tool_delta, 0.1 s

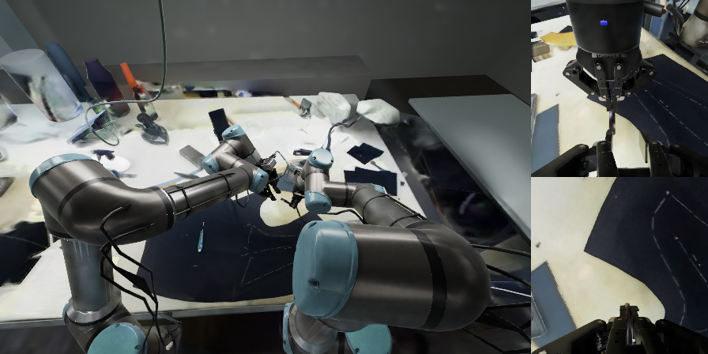R 104 801 528, -20 97 10, -48 -1 -88, 8. L 29 758 546, 49 83 -28, -48 -1 -87, 37. Camera 907, -1 76 65, 100 1 0

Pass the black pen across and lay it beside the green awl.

R485511501499499496492 L509491504502500496499
